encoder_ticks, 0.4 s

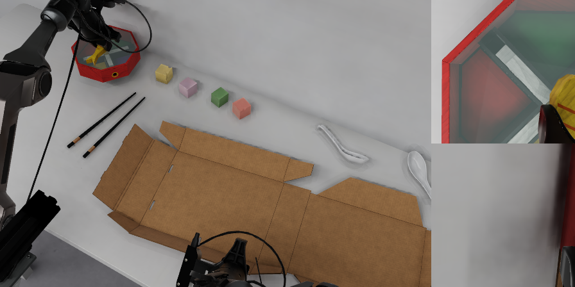R joints 71 79 -18 -65 36 30, 173 -149 48, 58 6 -81, 81 10 58, 4. L joints 16 143 -138 -4 70 10, 560 433 91, 34 3 -94, 9 -100 0, 24. Camera -201 -297 984, 54 28 -79, 46 -89 0
2854,2951,1846,1304,2462,2386,4,2229,3674,474,2002,2841,2159,24

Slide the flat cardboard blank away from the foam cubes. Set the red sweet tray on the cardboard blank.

2877,2919,1882,1315,2465,2386,0,2230,3677,476,1997,2843,2163,9
